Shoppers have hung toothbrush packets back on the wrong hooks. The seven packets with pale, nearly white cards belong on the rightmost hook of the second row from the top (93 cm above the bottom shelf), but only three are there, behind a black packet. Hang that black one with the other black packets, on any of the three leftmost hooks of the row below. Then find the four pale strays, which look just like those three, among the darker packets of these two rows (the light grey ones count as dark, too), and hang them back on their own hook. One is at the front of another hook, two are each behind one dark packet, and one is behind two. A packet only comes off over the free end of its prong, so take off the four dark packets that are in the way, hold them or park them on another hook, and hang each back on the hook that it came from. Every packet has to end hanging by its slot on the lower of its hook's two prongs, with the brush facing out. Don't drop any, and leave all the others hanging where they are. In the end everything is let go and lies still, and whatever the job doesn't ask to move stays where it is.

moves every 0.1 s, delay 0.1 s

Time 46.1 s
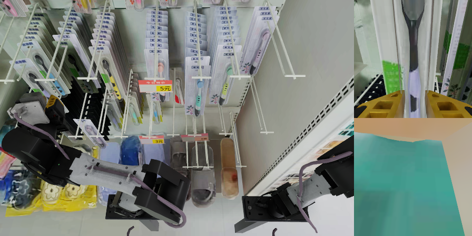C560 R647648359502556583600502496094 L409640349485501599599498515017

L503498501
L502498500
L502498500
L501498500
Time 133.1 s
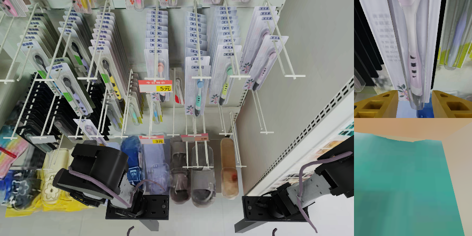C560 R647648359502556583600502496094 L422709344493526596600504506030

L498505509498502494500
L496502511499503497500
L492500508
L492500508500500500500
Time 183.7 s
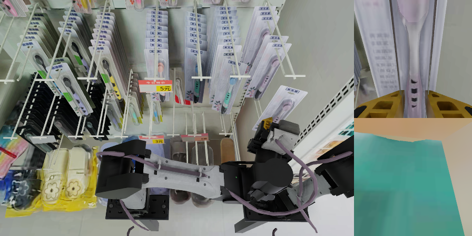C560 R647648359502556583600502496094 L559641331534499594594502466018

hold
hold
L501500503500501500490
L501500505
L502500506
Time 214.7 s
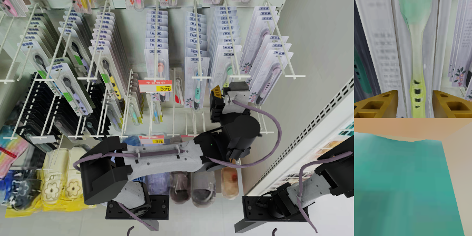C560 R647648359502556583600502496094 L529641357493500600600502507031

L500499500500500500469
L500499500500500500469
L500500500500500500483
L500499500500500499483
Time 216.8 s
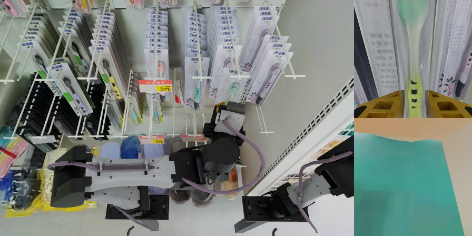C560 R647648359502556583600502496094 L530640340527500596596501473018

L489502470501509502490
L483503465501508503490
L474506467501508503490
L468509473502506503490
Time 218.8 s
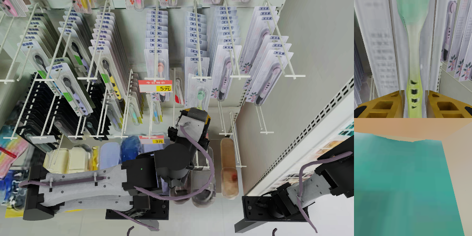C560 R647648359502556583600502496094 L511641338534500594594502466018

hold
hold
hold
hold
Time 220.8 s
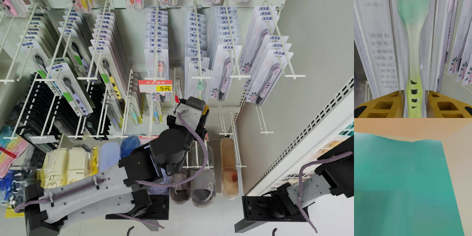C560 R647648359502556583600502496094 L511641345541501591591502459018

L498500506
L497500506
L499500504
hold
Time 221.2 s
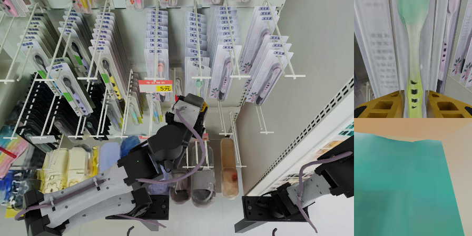C560 R647648359502556583600502496094 L510641347541501591591501459018

hold
hold
hold
hold
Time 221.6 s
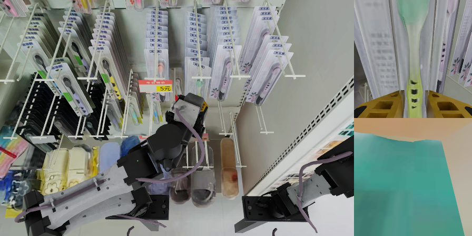C560 R647648359502556583600502496094 L511641347542501591591501458018

L499500500500499500514
L499501500500499500514
L499502500500499500512
hold
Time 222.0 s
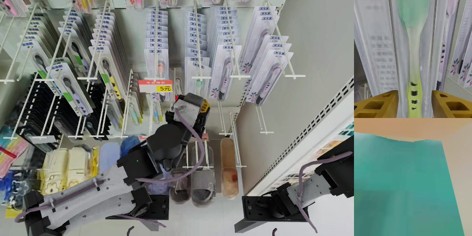C560 R647648359502556583600502496094 L511641347543500591591501457030

L500503500
L501503500
L501503500
L500503500
L500503500
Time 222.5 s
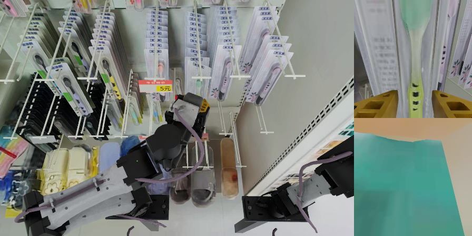C560 R647648359502556583600502496094 L510641347542500591591501458030

L501503500
L501502500
hold
hold
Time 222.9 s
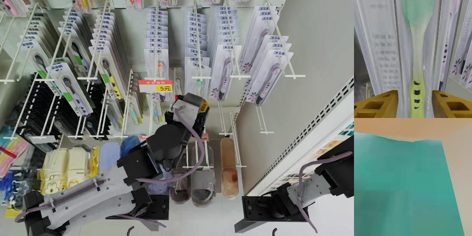C560 R647648359502556583600502496094 L510641347541501591591501459030

hold
L497500498500497500500
L494501497500494500500
L487500493500488500500
L481500491500483500500
L487499480500485500500
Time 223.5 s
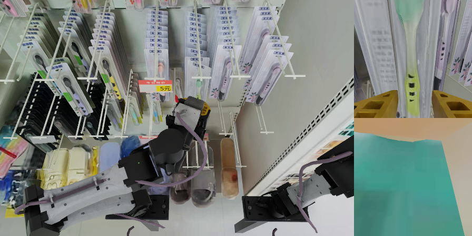C560 R647648359502556583600502496094 L510641343536501593593501464030

L493499472500488500500
L493499481500491500500
L502498489500494499500
L516497491500499499500
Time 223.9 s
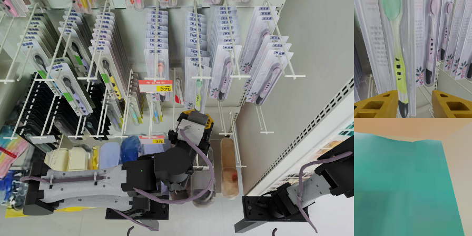C560 R647648359502556583600502496094 L512641335533499595595500467030

L521498490
L527496496500502500500
L531491502
L532489504500502497500
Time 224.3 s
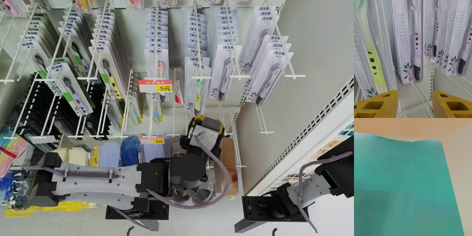C560 R647648359502556583600502496094 L521644333535501594594503465030

L525489511500496498500
L517488520500490497500
L509488530500483497500
L501490536501479497500
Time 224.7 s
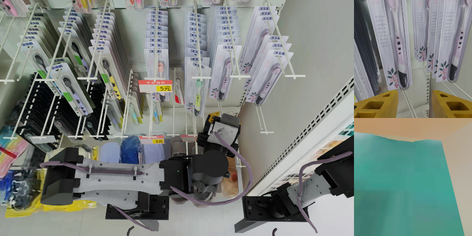C560 R647648359502556583600502496094 L529644338528501596596504472030

L496489540501476496500
L495490539501476498500
L496490528500482498500
L497490524500486498500
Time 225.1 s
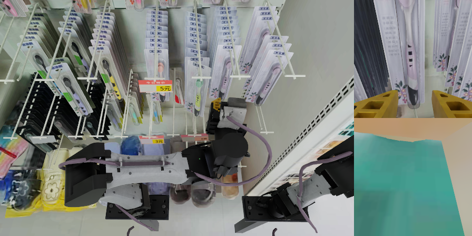C560 R647648359502556583600502496094 L529644350504500600600504496030

L498489523501489497500
L499491522501490497500
L499492519500492498500
L498491517500494498500
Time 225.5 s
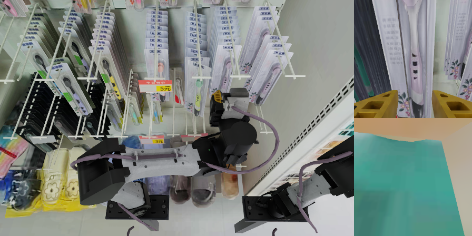C560 R647648359502556583600502496094 L530644356496500600600504504030

L498490516501494497500
L499492512501496497500
L500493511501496498500
L499491511501496498500
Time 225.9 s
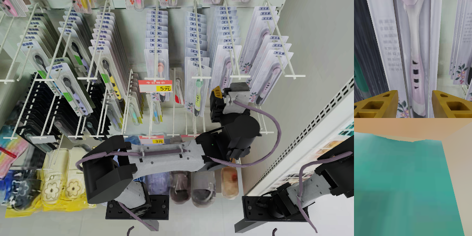C560 R647648359502556583600502496094 L529644359492500600600504508030

L499491513501496498500
L499491514501496498500
L499491511500497498500
L500491508500498498500
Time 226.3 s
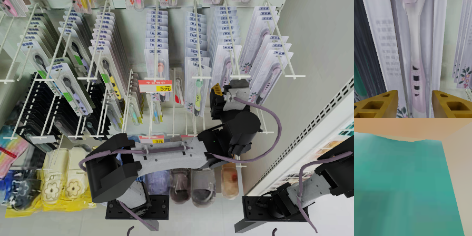C560 R647648359502556583600502496094 L529644361489500599599504511030

L500491506501498497500
L500492506501498496500
L499493506501498497500
L499492505501498497500
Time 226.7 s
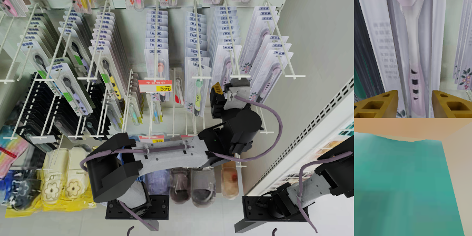C560 R647648359502556583600502496094 L529643362488500599599504512031

L499494504
L500496502
hold
hold
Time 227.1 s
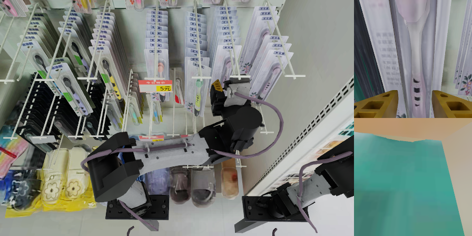C560 R647648359502556583600502496094 L529641363487499599599502513031

hold
hold
L500500500500500500469
L500500500500500500469
L500500500500501500482
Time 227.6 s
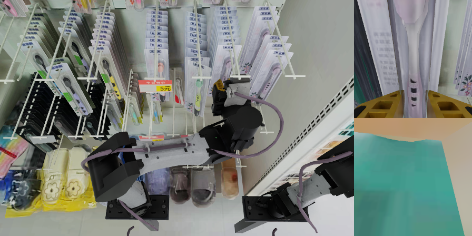C560 R647648359502556583600502496094 L529641363487499599599502513018

L500500500500501500482
L500500500500501500482
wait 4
L503499495500503500490
L506497491500507500490
L506497482500511500490
L505497474500514500490
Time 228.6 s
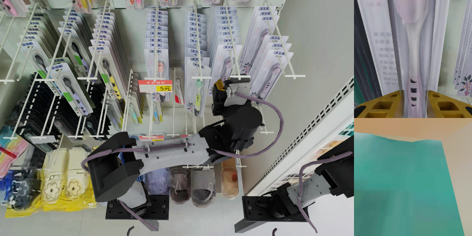C560 R647648359502556583600502496094 L530641361491499600600501509018

L503499469500516500490
L503502469499517501490
L503503469499517501490
L503502469500518500490
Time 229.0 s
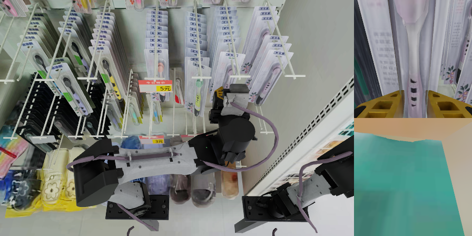C560 R647648359502556583600502496094 L530640353505500600600502495018

L503503470500517500490
L503503470500517501490
L502503472500515502490
L501503475500514501490
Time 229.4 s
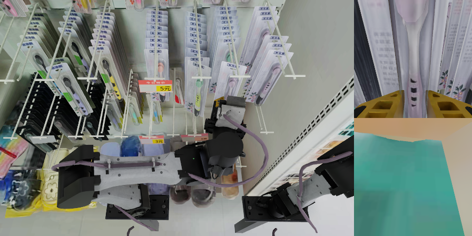C560 R647648359502556583600502496094 L530640344521499598598500479018

L500503476500512501490
L500502477500510501490
L498501472500509501490
L495502467501509500490
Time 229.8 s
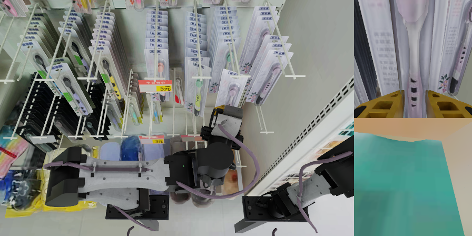C560 R647648359502556583600502496094 L530638335534499594594499466018

L504504466501509500490
L513504468500508500490
L526504475500507503490
L535502480501507504490
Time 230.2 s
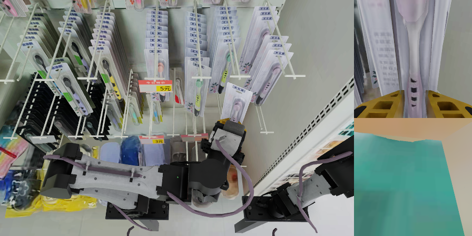C560 R647648359502556583600502496094 L536640326543499590590499457018

L539496482500507502490
L541492485500507500490
L544491488500506500490
L545494489500506501490
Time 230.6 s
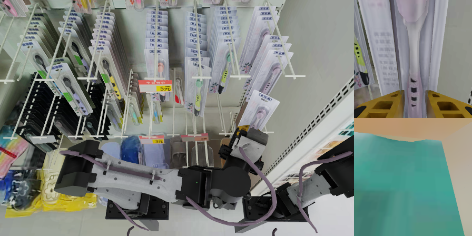C560 R647648359502556583600502496094 L547638323546500589589501454018

L539496498500503501490
L530497506500500500490
L519498507
L509499510500497499490
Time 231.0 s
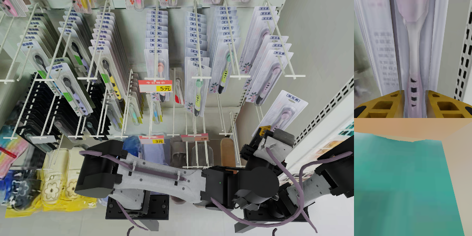C560 R647648359502556583600502496094 L557639324547501588588503453018

L503500511500496498490
L501500513500495499490
L500502511500495500490
L500500507500496500490
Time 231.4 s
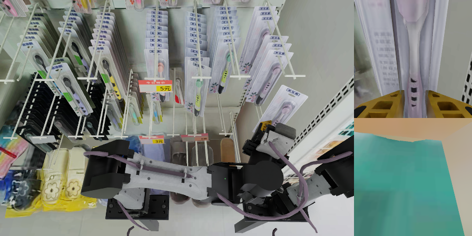C560 R647648359502556583600502496094 L557639327543500590590502457018

L502501505500496499490
L504502505500494499490
L504503506500493499490
L504504506500492500490
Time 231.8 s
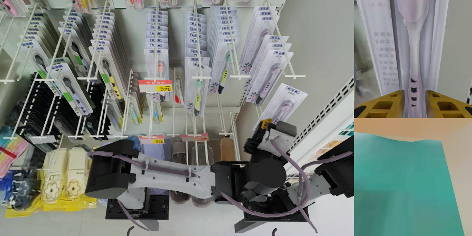C560 R647648359502556583600502496094 L559641329539500592592503461018

L502502505500493499490
L501500503500495499490
L499499502500497499490
L499498501
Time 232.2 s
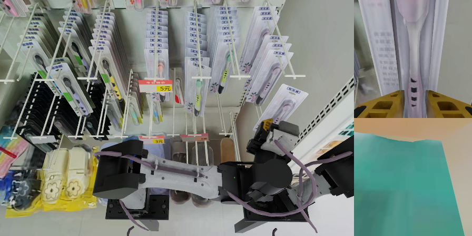C560 R647648359502556583600502496094 L559642330536500593593503464018

L500498501
L500498501
hold
hold
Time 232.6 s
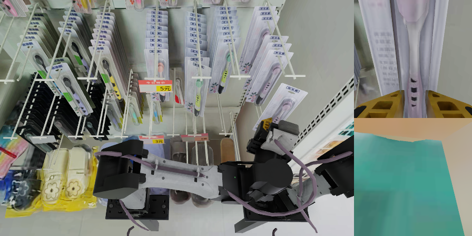C560 R647648359502556583600502496094 L559641330535500594594502465018

hold
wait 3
L500500503
L500500506
L501500506
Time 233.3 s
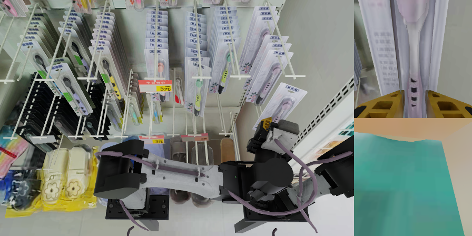C560 R647648359502556583600502496094 L558641331533500594594502467018

L502500506
L503500506
L504500506
L504500506
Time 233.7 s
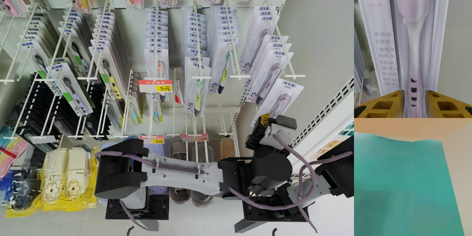C560 R647648359502556583600502496094 L558641334532500595595502468018

L504500506
L504500506
L504500506501503500490
L504500506501503501490
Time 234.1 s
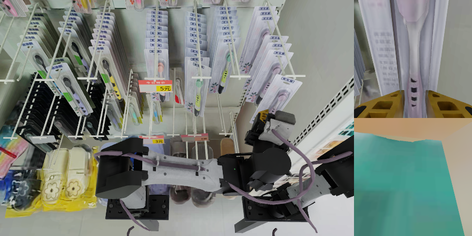C560 R647648359502556583600502496094 L558641337531499595595500469018

L504502504500503502490
L504504503500503503490
L505504504500503503490
L504503505500503503490
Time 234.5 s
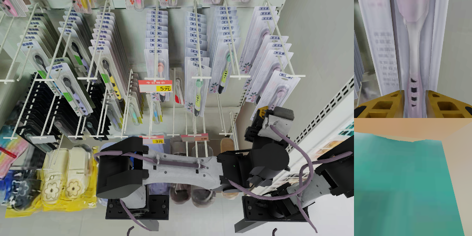C560 R647648359502556583600502496094 L558640339531499595595500469018

L504503506500504503490
L505502505500504503490
L505502505500504503490
L504502505500504502490
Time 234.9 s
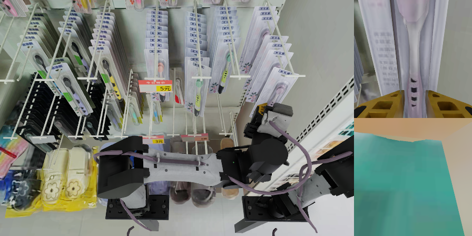C560 R647648359502556583600502496094 L558641342532500595595500468018

L504502505500504502490
L505502505500504502490
L505502505500505502490
L505502506500505502490
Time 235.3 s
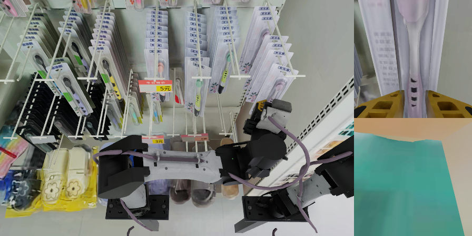C560 R647648359502556583600502496094 L558641345533500594594500467018

L505502506500505502490
L505502505500505502490
L505502505500505502490
L504502505500504502490
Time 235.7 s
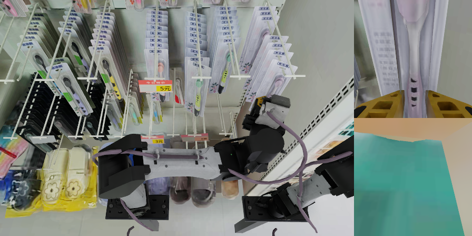C560 R647648359502556583600502496094 L558641347534500594594500466018

L504502505500504502490
L503502506500504502490
L503502506500504502490
L502502506500503502490
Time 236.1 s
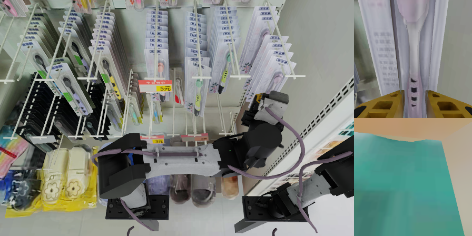C560 R647648359502556583600502496094 L558641350535500594594500465018

L503502503500503502490
L503502500500503502490
L504502499500503502490
L504502498500503502490
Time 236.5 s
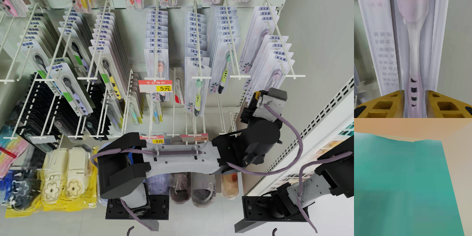C560 R647648359502556583600502496094 L557641351535500594594500465018

L503502498500503502490
L503502498500503502490
L503502498500502502490
L501502499
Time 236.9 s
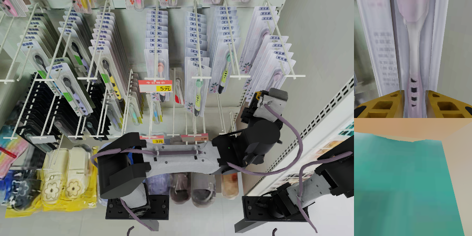C560 R647648359502556583600502496094 L558641351537500593593501463018

hold
L500501500501500501514
L500501500501500501514
L499501500500500501511
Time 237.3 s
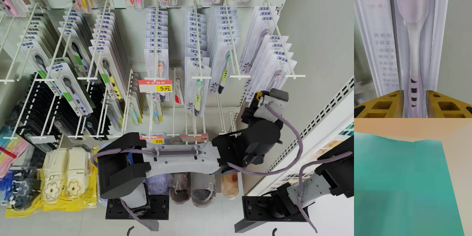C560 R647648359502556583600502496094 L558641351537500593593502463030

hold
hold
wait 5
L495501489500496500500
L490501477500493500500
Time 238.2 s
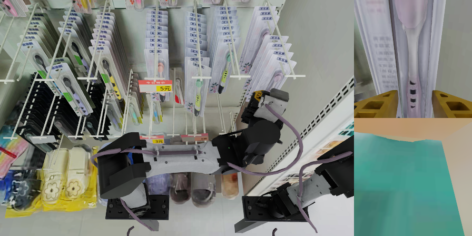C560 R647648359502556583600502496094 L558641351537500593593502463031

L492501465500494499500
L494500457500496499500
L493498460500497498500
L480495465499501498500
